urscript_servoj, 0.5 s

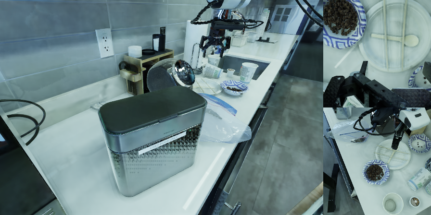R joints 9 31 -19 -80 11 110 14, 706 -60 178, -1 1 -100, 42 91 1, 88. Camera 86 570 405, 74 -39 -55, -46 -89 2
servoj([0.1573, 0.5484, -0.3245, -1.3903, 0.1863, 1.9196, 0.2410])
rq_move(0)

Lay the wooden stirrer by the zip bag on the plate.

servoj([0.1625, 0.5369, -0.3247, -1.4097, 0.1848, 1.9275, 0.2483])
rq_move(1)
